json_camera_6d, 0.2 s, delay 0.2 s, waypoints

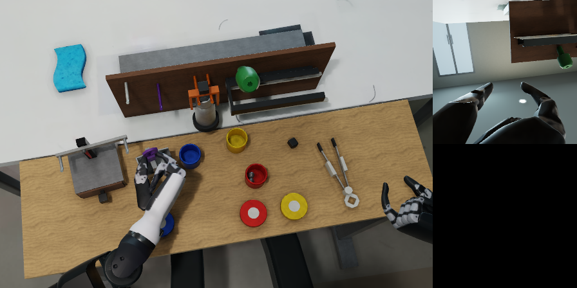R 340 75 889, -31 -88 37, -95 27 -15, 35, tips 6 94 173, 8 147 188, -6 95 121, -25 98 124, -43 98 120. L -130 23 940, -50 -78 38, 86 -42 28, 15, tips 4 118 162, 5 160 167, 14 112 108, 34 115 106, 51 120 104. Camera 1021, 0 -31 -95
{"right": {"position": [0.340, 0.075, 0.889], "rotation": [-0.029, 0.400, 0.916, -0.951, 0.272, -0.149], "gripper": 0.035, "thumb": [0.006, 0.094, 0.173], "index": [0.008, 0.147, 0.188], "middle": [-0.006, 0.095, 0.121], "ring": [-0.025, 0.098, 0.124], "little": [-0.043, 0.098, 0.120]}, "left": {"position": [-0.130, 0.023, 0.940], "rotation": [0.061, -0.468, -0.882, 0.862, -0.421, 0.283], "gripper": 0.015, "thumb": [0.004, 0.118, 0.162], "index": [0.005, 0.160, 0.167], "middle": [0.014, 0.112, 0.108], "ring": [0.034, 0.115, 0.106], "little": [0.051, 0.120, 0.104]}}

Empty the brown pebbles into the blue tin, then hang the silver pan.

{"right": {"position": [0.340, 0.075, 0.889], "rotation": [-0.028, 0.396, 0.918, -0.952, 0.270, -0.146], "gripper": 0.040, "thumb": [0.006, 0.095, 0.173], "index": [0.008, 0.146, 0.187], "middle": [-0.006, 0.095, 0.121], "ring": [-0.025, 0.098, 0.124], "little": [-0.043, 0.098, 0.120]}, "left": {"position": [-0.126, 0.021, 0.937], "rotation": [0.056, -0.461, -0.885, 0.865, -0.421, 0.274], "gripper": 0.000, "thumb": [0.004, 0.118, 0.162], "index": [0.005, 0.159, 0.167], "middle": [0.014, 0.112, 0.108], "ring": [0.034, 0.115, 0.106], "little": [0.051, 0.120, 0.104]}}
